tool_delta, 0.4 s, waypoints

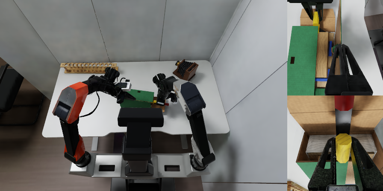R 81 926 453, -20 98 3, -17 0 -99, 17. L -66 790 408, 81 58 -12, -15 0 -99, 0. Camera 986, -1 88 48, 100 1 0

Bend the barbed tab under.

R500500500500500500483 L496487501500500500500
